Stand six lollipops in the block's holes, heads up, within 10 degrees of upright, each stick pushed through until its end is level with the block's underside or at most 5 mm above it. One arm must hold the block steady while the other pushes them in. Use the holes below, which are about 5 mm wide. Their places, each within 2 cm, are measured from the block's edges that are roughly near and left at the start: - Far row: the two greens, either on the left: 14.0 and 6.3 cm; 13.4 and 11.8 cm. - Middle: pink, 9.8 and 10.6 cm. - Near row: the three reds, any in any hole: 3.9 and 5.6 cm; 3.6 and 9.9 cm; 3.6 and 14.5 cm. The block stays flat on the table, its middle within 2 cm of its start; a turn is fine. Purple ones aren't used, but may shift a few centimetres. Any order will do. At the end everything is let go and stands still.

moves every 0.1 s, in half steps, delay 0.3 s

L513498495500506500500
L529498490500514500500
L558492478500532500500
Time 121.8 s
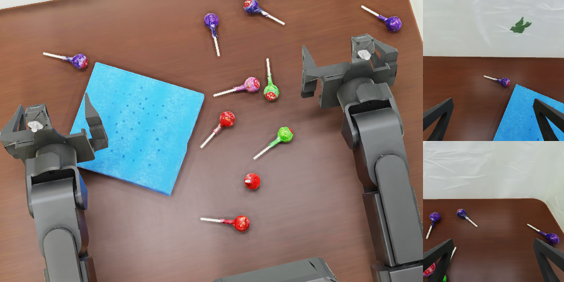C576 R548735345480539590598502520100e583730230 L437735321483537591598498519099e450730200

L583490465500546502500
L594492455499548504489
L599490458500546502489
L605488457498542500483
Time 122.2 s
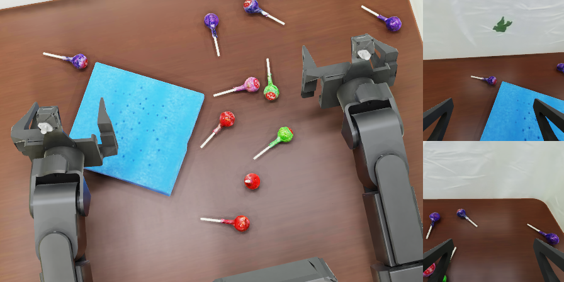C576 R548735345480539590598502520100e583730230 L448734319503537593600499498099e446729198

L605488457500538500489
L610488454500536500484
L611492452498534500489
L610492454500534500483
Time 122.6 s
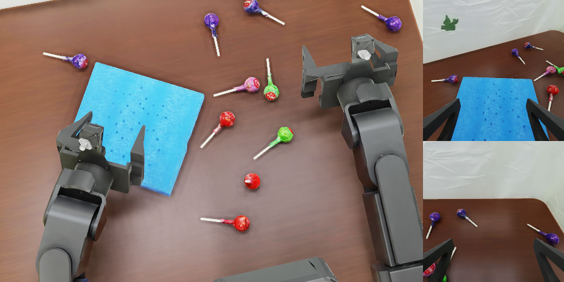C576 R548735345480539590598502520100e583730230 L468732311530539587595500468075e440726194

L610494454500532500488
L610500454498532500483
L613502453498532500489
L600508462500528500495
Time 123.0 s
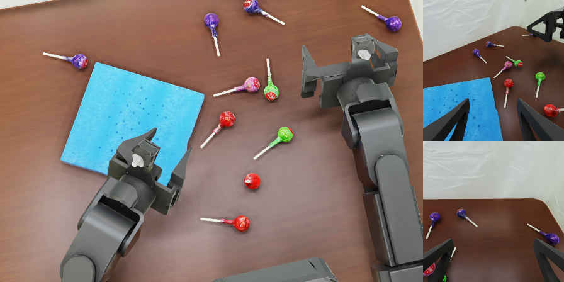C576 R548735345480539590598502520100e583730230 L489732303549541577584501446052e440727194

L587512468500526498500
L549518482498518500500
L522522493496512501500
L507510504
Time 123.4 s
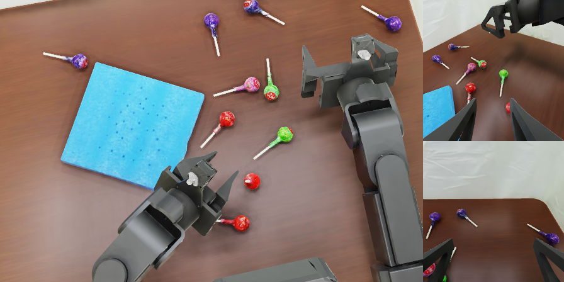C576 R548735345480539590598502520100e583730230 L508734294564542565571501429041e441727196

L505502503
L506500499
L506500499
L506500499
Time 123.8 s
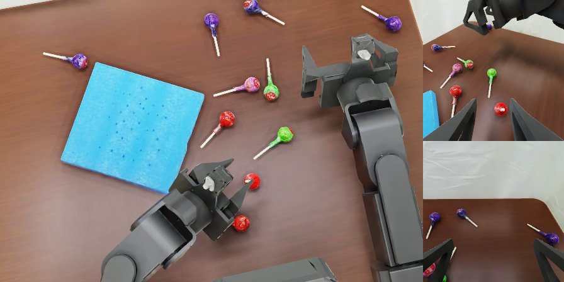C576 R548735345480539590598502520100e583730230 L510736294566543561568501426041e442728198

L506500499
hold
hold
hold
hold
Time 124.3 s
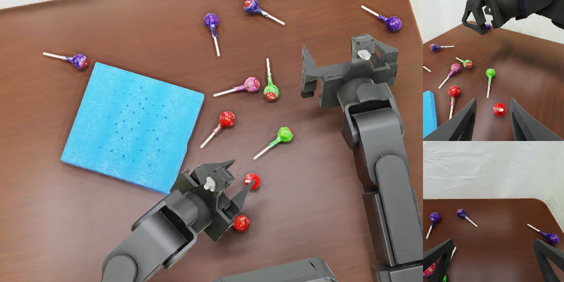C576 R548735345480539590598502520100e583730230 L511737294567543561567500426041e442728198

hold
L504506501
L507512504
L512524509
L516532512
L522534513
L522534513
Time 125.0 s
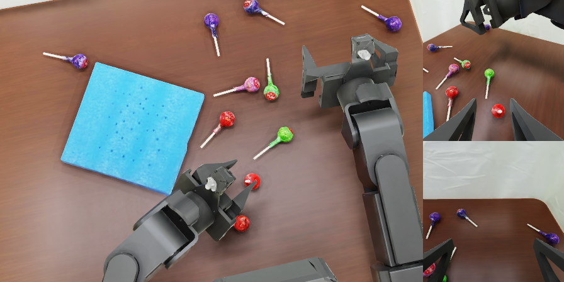C576 R548735345480539590598502520100e583730230 L512739294567543560567500426041e442728199

L517530514
L516524512
L510516508
L507510506
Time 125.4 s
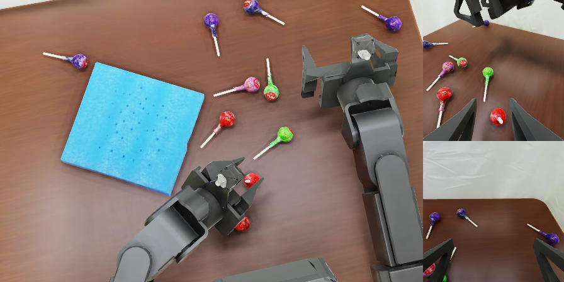C576 R548735345480539590598502520100e583730230 L516745297568543560567500425041e444729201

L503504503
hold
L503500503502498500460
L502500502502498500460
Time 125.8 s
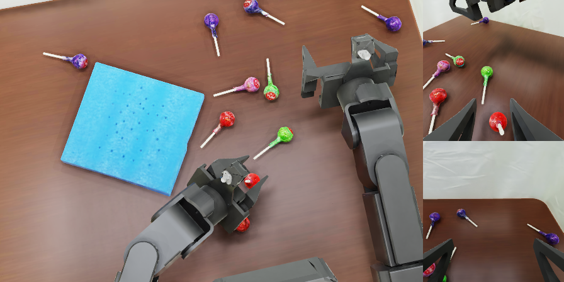C576 R548735345480539590598502520100e583730230 L517747297567543560567499426041e445729202

L504500499500500500476
hold
hold
hold
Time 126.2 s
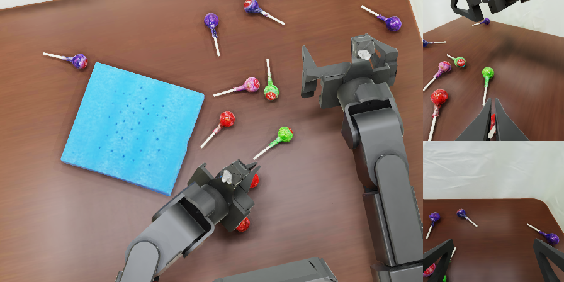C576 R548735345480539590598502520100e583730230 L517747298567542561567500426001e446729202

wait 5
L500500500500500500540
L500500500500500500540
L500500500500500500529
L498500500500500500508
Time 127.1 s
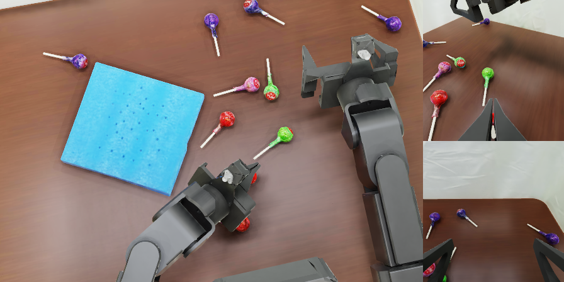C576 R548735345480539590598502520100e583730230 L517747298567542561567500426012e446729202

hold
hold
hold
L497496497
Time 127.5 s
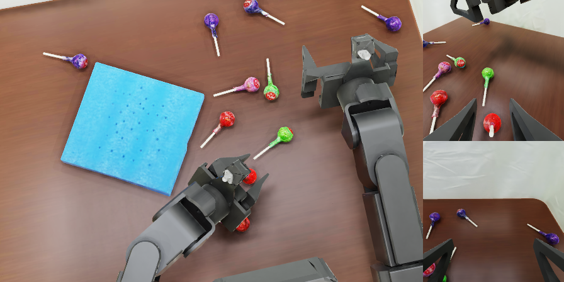C576 R548735345480539590598502520100e583730230 L517747298567543561567500426040e446729202

L493490494
L482474488
L476456480
L470458477
L470466477
L481476486
L486482491
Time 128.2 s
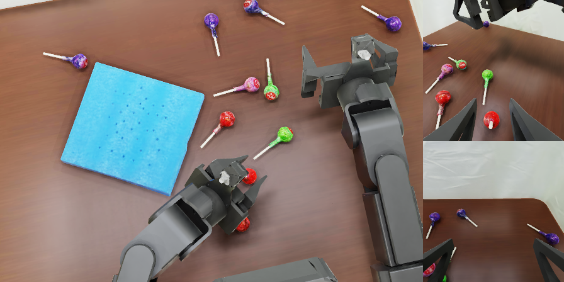C576 R548735345480539590598502520100e583730230 L515741296567543561567500426040e445729201

L491492494
L491496494
L493498494
L493498494
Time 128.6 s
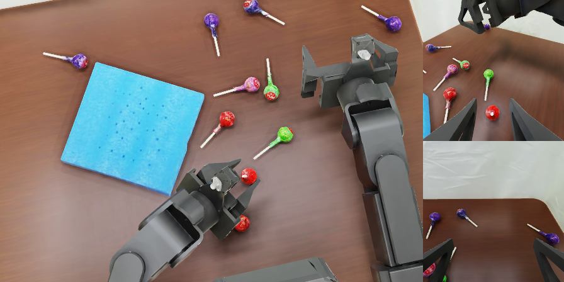C576 R548735345480539590598502520100e583730230 L513738294567542561567501426040e443728198

L493498494
L495498497
L496498499
hold
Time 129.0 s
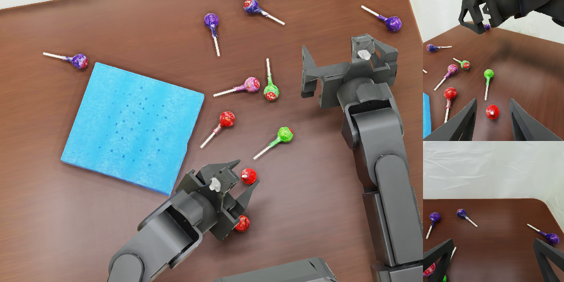C576 R548735345480539590598502520100e583730230 L512738294567542561567500426040e442728198

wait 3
L503506507
L506514511
L509528523
L514544530
L518542532
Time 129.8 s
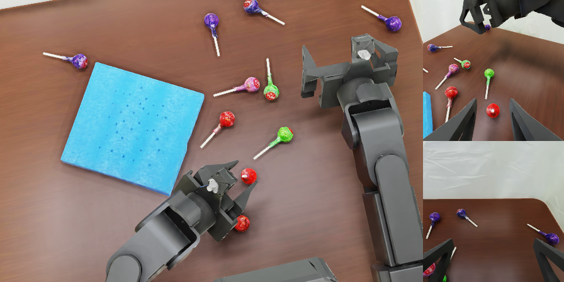C576 R548735345480539590598502520100e583730230 L512738294567541561567500426040e442728198

L525530528
L520520519
L515514514
L512506511
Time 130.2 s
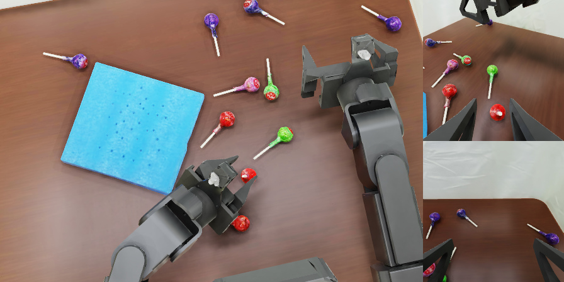C576 R548735345480539590598502520100e583730230 L513745298567542561568500426040e443729200

L512502511
L512502509502502502460
L510502508502502502460
L510500508500500500476
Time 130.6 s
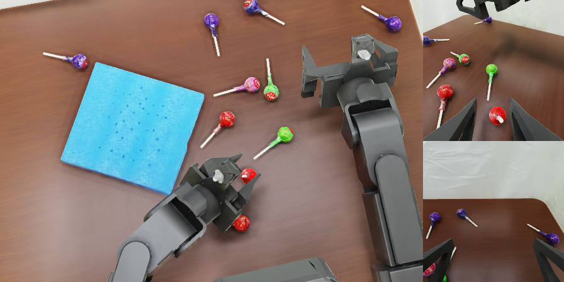C576 R548735345480539590598502520100e583730230 L514747298567543561567499426040e444729202

L510500510
L507500506
L503500505
hold
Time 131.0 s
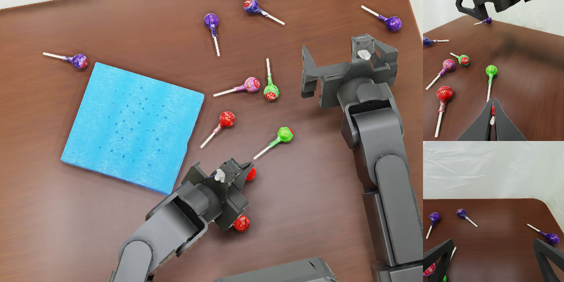C576 R548735345480539590598502520100e583730230 L515747299567543561567499426002e445729202

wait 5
L497500503491496492498
L492500507483490484498
L480504516468476469498
L467512519452466457498
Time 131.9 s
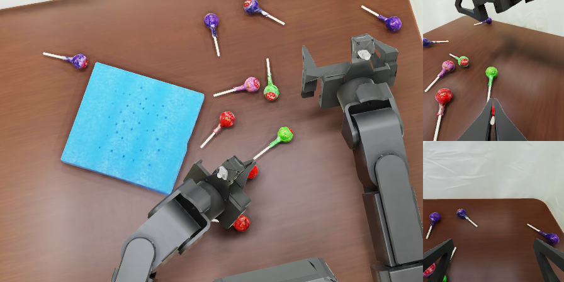C576 R548735345480539590598502520100e583730230 L516747299568543560567497426002e447730203

L466524515448466456498
L471534504447466454498
L471538500445466453498
L474536498447466454498
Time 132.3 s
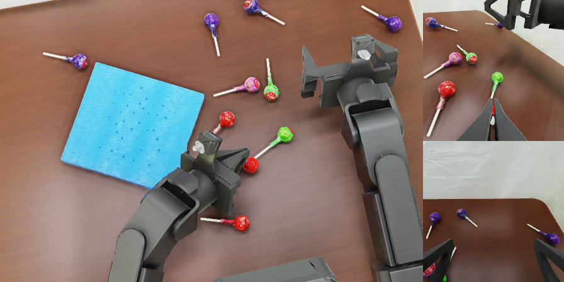C576 R548735345480539590598502520100e583730230 L512746304568541561573458446002e454731202

L478528497462474469498
L485520493478484481498e500498490
L492512490488492489520e481498492
L495514485496502501520
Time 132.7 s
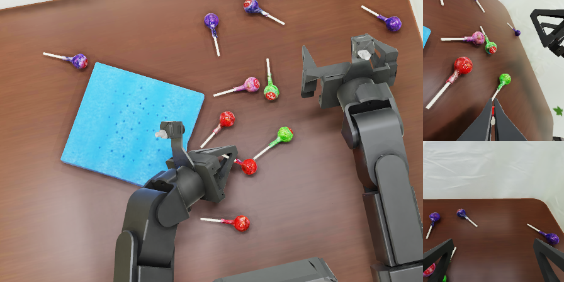C576 R548735345480539590598502520100e583730230 L507751306567543561564425483002e463731200

L494508490500500500515
L493508492
L494510490
L494510490
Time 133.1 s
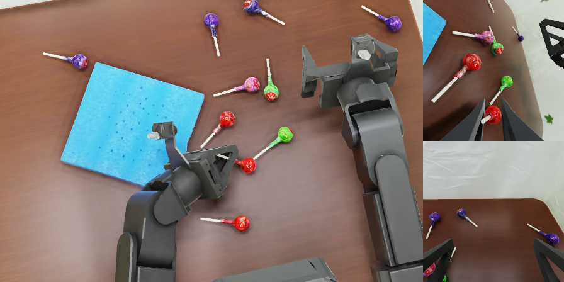C576 R548735345480539590598502520100e583730230 L507752306567541562560421488021e463731199

L496508491
L493502486498500500511
L489496485498500500511
L483490486500500502515
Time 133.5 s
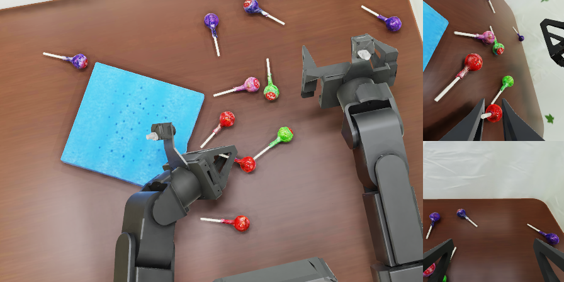C576 R548735345480539590598502520100e583730230 L506753306567542561560421488021e463731199

L481480492504498501510e474496488
L484470497512504503506e462496494
L493468492519514508500
L506456499545530520500
